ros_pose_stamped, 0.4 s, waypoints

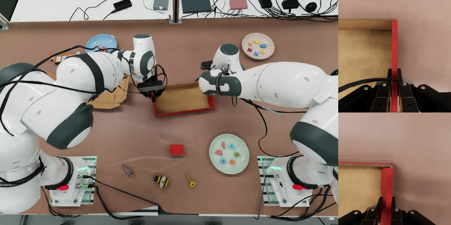R 422 -191 32, -2 2 -100, 15 -99 -2, 18. L 373 128 47, -42 -5 -91, -14 99 1, 10. Camera -12 26 938, 33 2 -94, -1 -100 -2
right_pose: {position: {x: 0.4217, y: -0.1905, z: 0.0319}, orientation: {x: -0.997, y: -0.077, z: 0.007, w: 0.010}}
right_gripper: {position: 0.0176}
left_pose: {position: {x: 0.3733, y: 0.1278, z: 0.0474}, orientation: {x: 0.068, y: -0.974, z: 0.009, w: 0.217}}
left_gripper: {position: 0.0099}

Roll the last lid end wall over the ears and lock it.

right_pose: {position: {x: 0.4239, y: -0.1861, z: 0.0255}, orientation: {x: -0.997, y: -0.077, z: 0.000, w: -0.003}}
right_gripper: {position: 0.0177}
left_pose: {position: {x: 0.3734, y: 0.1279, z: 0.0475}, orientation: {x: 0.068, y: -0.974, z: 0.009, w: 0.217}}
left_gripper: {position: 0.0000}
